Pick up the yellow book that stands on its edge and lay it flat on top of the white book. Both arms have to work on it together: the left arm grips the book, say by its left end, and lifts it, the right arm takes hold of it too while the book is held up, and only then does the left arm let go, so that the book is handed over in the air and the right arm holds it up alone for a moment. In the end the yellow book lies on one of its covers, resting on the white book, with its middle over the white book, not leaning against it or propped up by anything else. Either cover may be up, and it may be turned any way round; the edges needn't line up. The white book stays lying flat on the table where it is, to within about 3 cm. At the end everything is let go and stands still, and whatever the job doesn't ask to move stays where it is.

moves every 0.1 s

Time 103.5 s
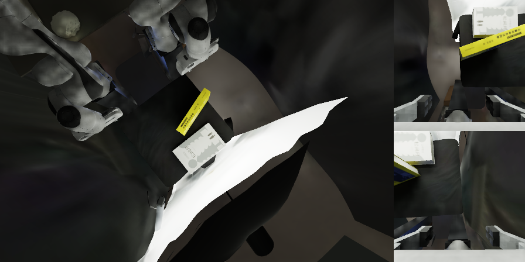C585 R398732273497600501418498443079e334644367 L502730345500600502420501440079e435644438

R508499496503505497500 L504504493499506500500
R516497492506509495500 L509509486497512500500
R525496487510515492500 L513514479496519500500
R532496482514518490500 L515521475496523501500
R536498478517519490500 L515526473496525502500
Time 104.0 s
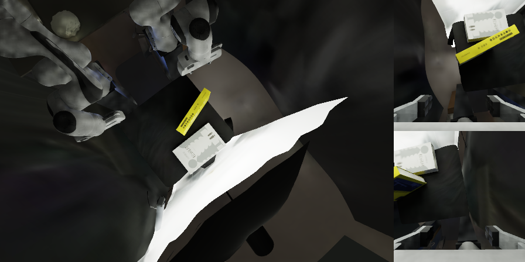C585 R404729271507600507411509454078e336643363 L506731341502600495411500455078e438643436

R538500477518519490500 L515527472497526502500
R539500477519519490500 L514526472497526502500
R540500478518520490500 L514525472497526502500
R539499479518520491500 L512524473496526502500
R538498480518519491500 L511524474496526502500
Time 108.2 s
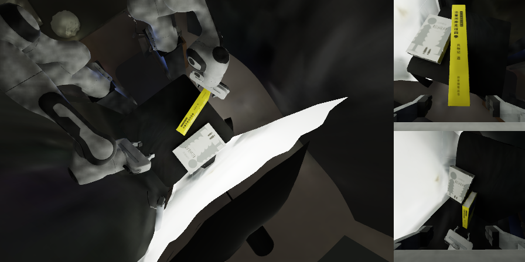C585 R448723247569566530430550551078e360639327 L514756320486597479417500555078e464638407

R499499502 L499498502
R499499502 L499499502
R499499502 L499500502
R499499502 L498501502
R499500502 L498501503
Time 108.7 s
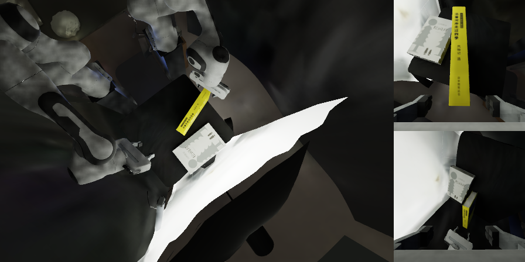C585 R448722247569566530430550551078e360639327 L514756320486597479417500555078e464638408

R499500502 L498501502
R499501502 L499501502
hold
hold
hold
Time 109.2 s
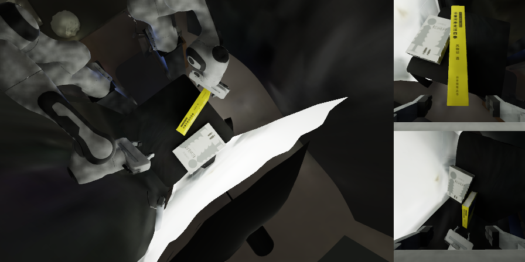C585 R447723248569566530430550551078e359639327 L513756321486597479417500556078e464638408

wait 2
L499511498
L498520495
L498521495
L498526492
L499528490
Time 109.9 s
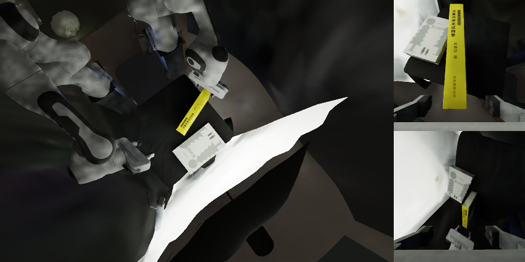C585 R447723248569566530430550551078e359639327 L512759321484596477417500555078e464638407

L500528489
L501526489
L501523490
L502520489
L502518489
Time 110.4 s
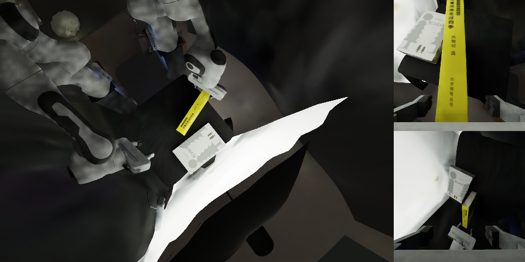C585 R447723248569566530430550551078e359639327 L511765321484596477417499555078e465639400

L502518488
L502515488
L502514488
L503512488
L503511488
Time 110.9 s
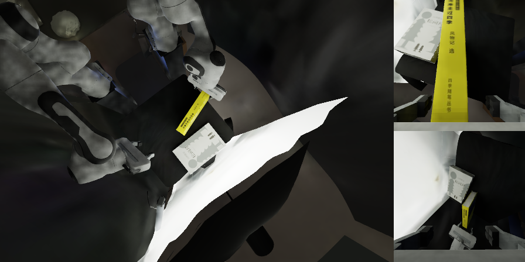C585 R447723248569566530430550551078e359639327 L511767321484596477417499555078e465640398

L504511488
L504510488
L503510488
L503510488501500498460
L503510488501500498460
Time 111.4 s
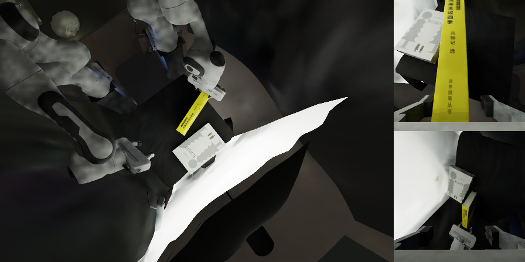C585 R447723248569566530430550551078e359639327 L511767320485596477416500555053e465640397

L503510490502500498460
L502509493502500499460
L501508496502500499460
L500508497502500499460
L500508497502500499460
L500507497
L500507497
L500507497
L500507497
L500507497
L500507497
L500507497
L500507497
R504502500 L498494498
R507504500501501499500 L497481500
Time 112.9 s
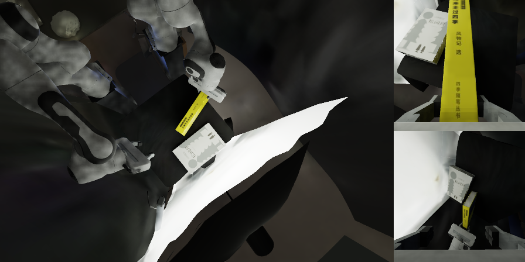C585 R448723248569565530430550551078e359639327 L512768318486596477417501556041e465640396

R512507501 L496466500
R515511501502502499500 L495453501
R515513501 L495449504
R518517501502502499500 L495443504496500498490
R521518501502503499500 L495442504493501494490
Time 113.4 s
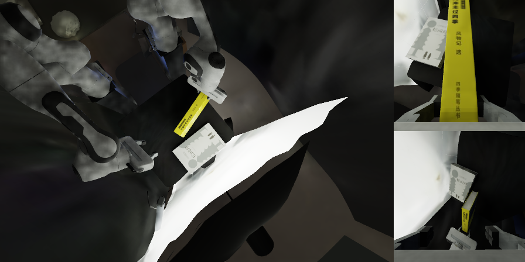C585 R452724249572564529433551554078e361639326 L511756315488597477418503557041e464639404

R523519502502503499500 L495448499490503490490
R524520502502502499500 L493455495488504487490
R524520502502502499500 L494468489486505484490
R524520501502502499500 L495478484486505483490
R528523502 L496488478486505483490
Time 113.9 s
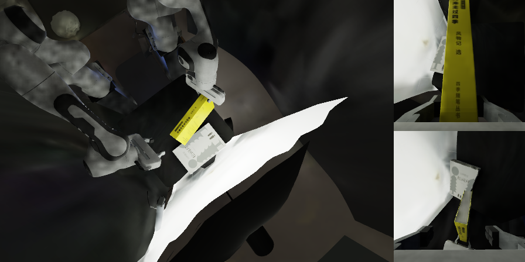C585 R459729251574562528436550559078e365640324 L511742306503592462424527559041e461638412

R529525503 L497493476488506484490
R528523502 L498498479490505487490
R525521501 L500502480493504490490
R522519499 L502503483494503492490
R519516498498498499500 L504502484495502493490
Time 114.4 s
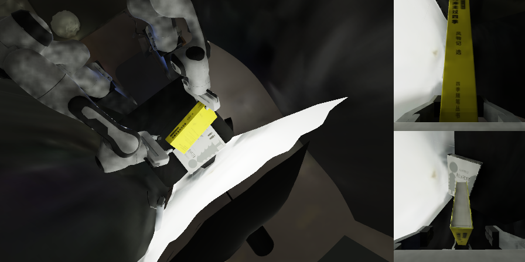C585 R467735254574562528437548561078e369642321 L510742298514586451433545559041e461638406

R517514497498498499500 L505499485495502495490
R515512497498498499500 L505498487496501496490
R515512497498498498500 L505496491497500497490
R515512497498498498500 L505496495
R515512497498498499500 L505496499
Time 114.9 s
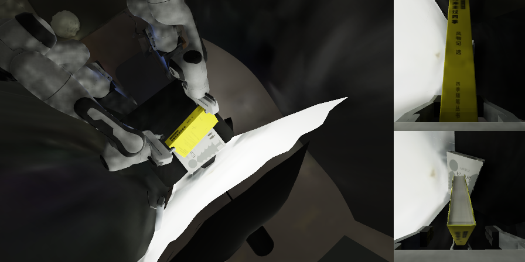C585 R470737255574561528437549561078e371643320 L510743294517584448437550559041e462639401

R515513497498498499500 L505495500
R513511497 L504495501
R511509496498498499500 L504495501
R508507495498498499500 L503496501
R507506495498498499500 L502496501
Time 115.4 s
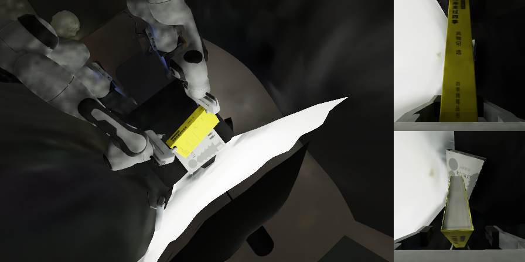C585 R471739255574561528437548561078e373643319 L511742294518583448436550558041e462639401

R507505495498498499500 L500497501
R507506495498498499500 L499498501
R506506496 L498498501
R505505497 L498498501
R503503498 L498498501
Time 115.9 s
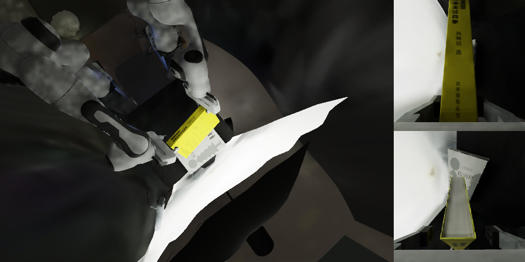C585 R473740254574561528436550559078e374644318 L511742294518583447436550558041e462639401

L498498501
R499498499 L499498501
R498497500 L499498501
R497498501 L499499502
R498498501 L499500502
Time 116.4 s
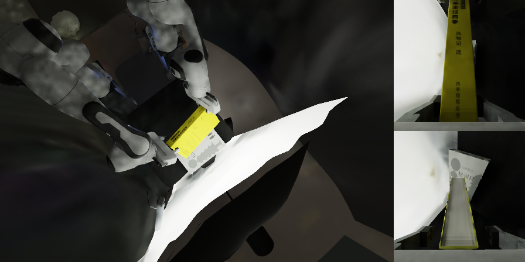C585 R474741253574561528436550558078e375645317 L511741293518583447436551558041e462639401

R498498502 L499501502
R498498502 L499501502
R498498502 L499501502
R498498502 L498501502
R498498502 L498501502
R498498502 L499501502
R498498502
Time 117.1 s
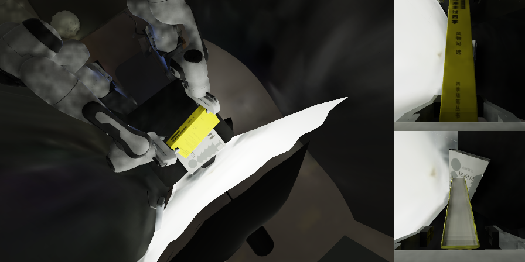C585 R474740253574561528436550558078e375644317 L511742294518583447436551558041e462639402

R498499502
R498500502
R498501502
R498501502
hold
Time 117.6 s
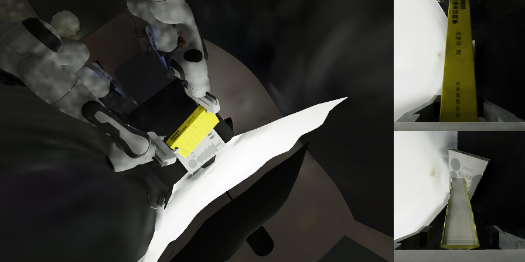C585 R473740254574561528436550558078e375644317 L511741294518583447436550558041e462639402

hold
hold
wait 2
R500500500500500500460
R500500500500500500460
R500500500500500500460
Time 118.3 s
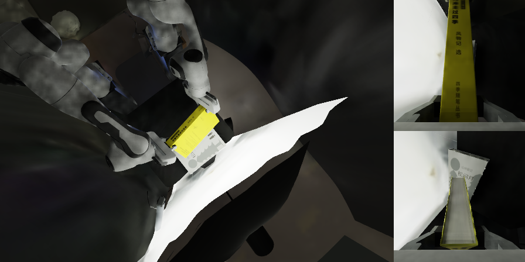C585 R473740254574561528436550558042e375644317 L511741294518583447436550558041e462639402

R500500500500500500460
R500500500500500500460
R500500500500500500460
R500500500500500500460
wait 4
L500500500500500500538
L500499500500500500538
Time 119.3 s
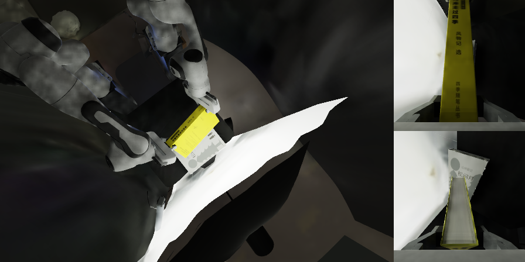C585 R473740254574561528436550559041e375644317 L511741294518583447436550558051e462639402

L500498501500500500538
L499498501500501500517
R501498499 L496493505
R501498499 L494487510
R501499497498500498490 L497478519
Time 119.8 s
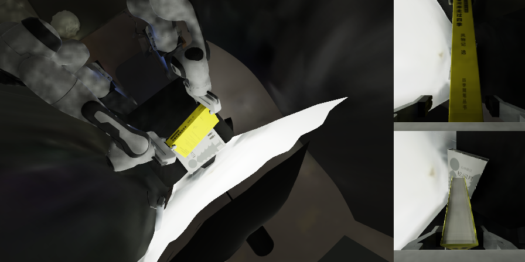C585 R473741254574561528436550559041e375644317 L512738295518583447437551558077e462638406

R500499495496500497490 L501471528
R500500494494500496490 L503466535
R498502491491501494490 L509468538
R497503489488501493490 L513472538
R496504488487501492490 L517477536
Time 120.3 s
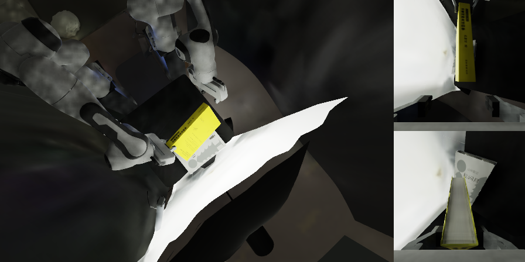C585 R473740252578558523440560553041e374644317 L518726306518583447436551557077e457638422

R495507487484501491490 L521484532
R494509485482502490490 L524489529
R493513484480502489490 L515496519
R493517484480501489490 L506501509
R494521485480501489490 L499503502
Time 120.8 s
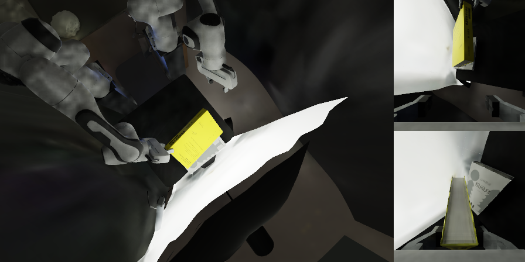C585 R471742248587549509452579538041e375644317 L525721315518583447435551557077e456640431

R496526484480501489490 L496505498
R497532484480501489490 L496505498
R499535485480500488490 L496505498
R499540485480500488490 L496505498
R499542485481500488490 L497504498
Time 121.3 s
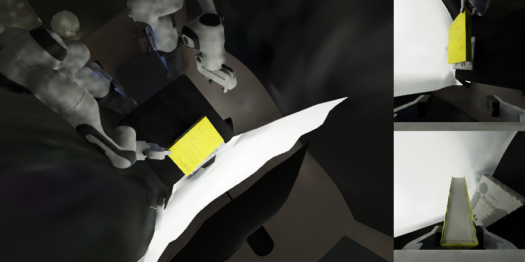C585 R469752243594535496466593515041e378648311 L525721315518583447436551558077e456640431

R499547486481500487490 L498502497
R500548487482500488490 L500501498
R500539490487500491490 L501501498
R501536492489500493490 L502501499
R503530493491500494490 L502500499
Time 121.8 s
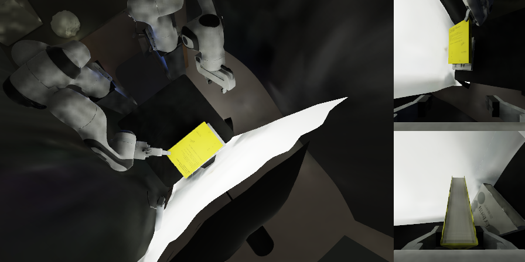C585 R467764241597522490477597497041e383654302 L524722315517583447437550559077e456640431

R505526492492500494490 L502500499
R506524492493500494490 L501500499
R506523492494500495490 L501500498
R506519493496500496490 L501500498
R506518493498500497490 L501500498
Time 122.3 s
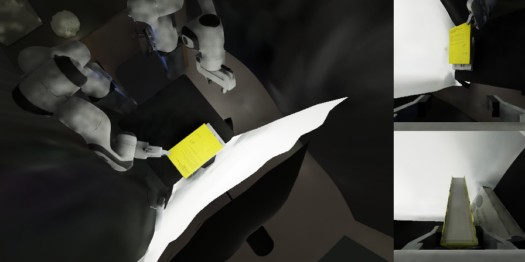C585 R467771240598516487483598488041e386659297 L524722315517583447437550559077e456640431

R506517493
R505516493
R505517494
R505517494
R505515495
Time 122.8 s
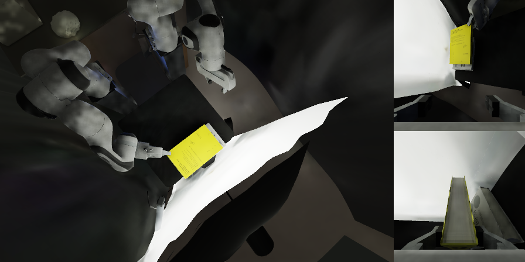C585 R467774239598515487483598487041e388661295 L524722315517583447437551559077e456640431

R505513495
R505510496
R505509496
R505508496
R505508496
R504508497
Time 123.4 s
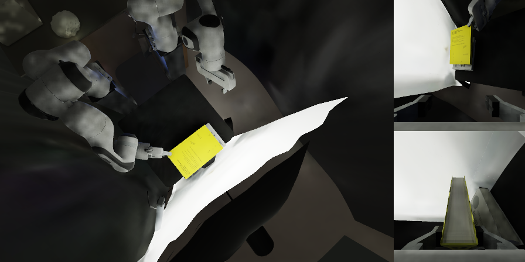C585 R468775238598514487484598487041e388662294 L524722315517583447436551558077e456640430

R503507498
R502504499
R501502500
hold
hold
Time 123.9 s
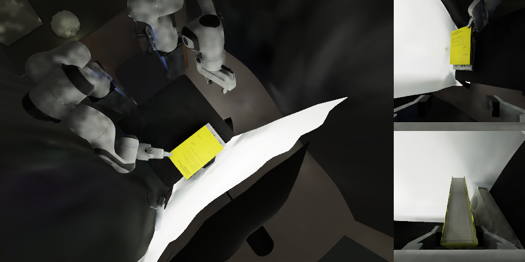C585 R469777238598513487486598488041e389664292 L524722315517583447436551558077e456640430

hold
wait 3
R501505500503500508538
R502510500506501514538
R503515500508502520538
R505514501510502521517
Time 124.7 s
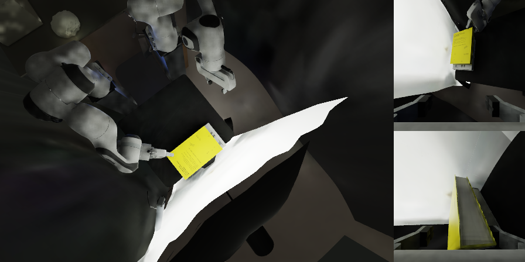C585 R469782237595527486472596491079e390664293 L524722314517583447437551558077e456640430

R506512501511501521500
R507512501512501521500
R506513500512501521500
R506515499512502521500
R500516499509501515500
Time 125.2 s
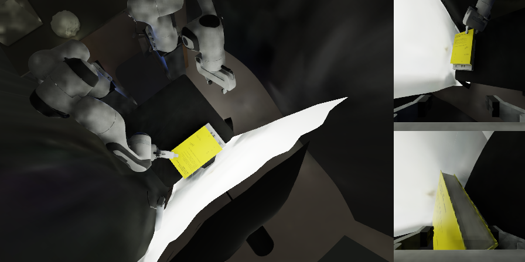C585 R471787237584553488447585504078e394664297 L524722314517583447437551558077e456640430

R495517499506500509500
R490517499504500504500
R485517499503500503500
R482513498502500502500
R480510499
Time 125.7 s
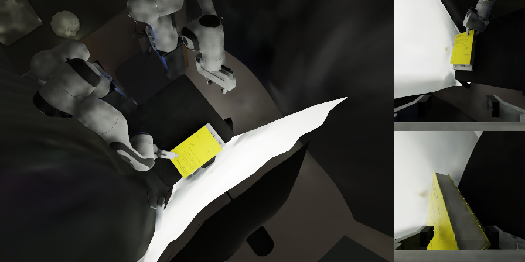C585 R469790238581557488443582507078e395665297 L524722314517583447437551558077e456640430

R471506502
R463501505
R451488510
R439475516
R436456522
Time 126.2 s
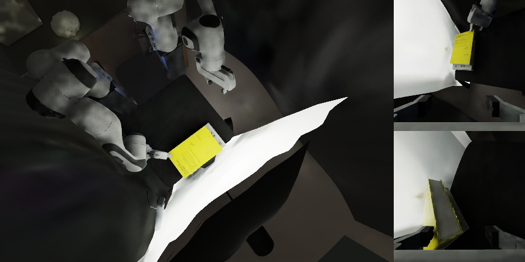C585 R457791238580559488441581508078e391662297 L524722314517583447437550558077e456640430

R442438527501498499500
R460445525501498498500
R475459522502498498500
R486478517503498498500
R491493513504498499500
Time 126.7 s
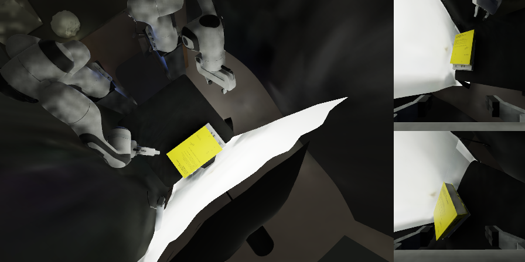C585 R446776242581558487442582505078e380650306 L524722314517583447437550558077e456640430

R493501509505499500500
R494502507505499500500
R496500505504499499500
R497498503
R499498502
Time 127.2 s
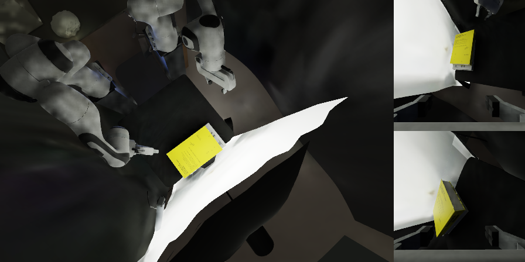C585 R444777244581558490443582508078e379650306 L524722314517583447437550558077e456640430

R500497501
R501497501
R501497501
R501497500
R500498500
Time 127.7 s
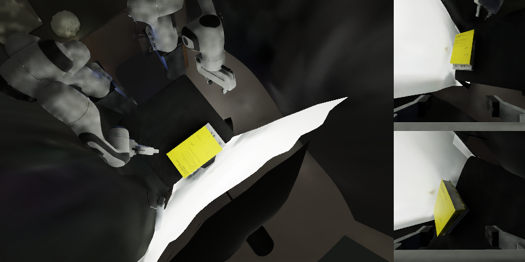C585 R445776244581558491443582508078e379650307 L524722315517583447436550558077e456640430

hold
hold
hold
hold
hold
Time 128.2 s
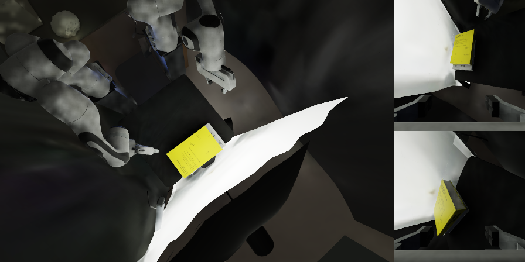C585 R445776244581558491443582508078e379650307 L524722315517583447436550558077e456640430

hold
hold
hold
hold
hold
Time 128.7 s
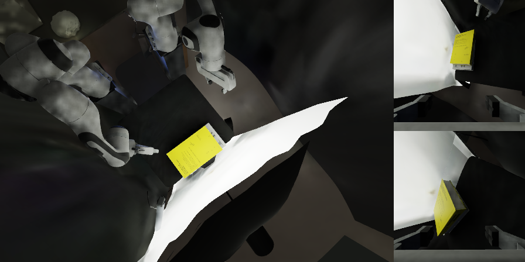C585 R445776244581558491443582508078e379650307 L524722315517583447436550558077e456640430

hold
hold
hold
hold
hold
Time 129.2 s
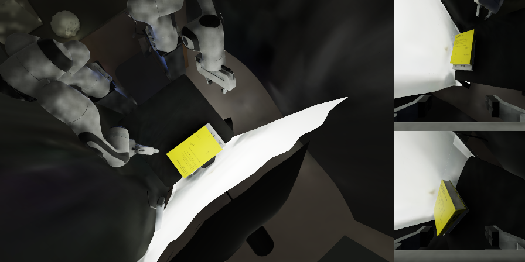C585 R445776244581558491443582508078e379650307 L524722315517583447436550558077e456640430

done
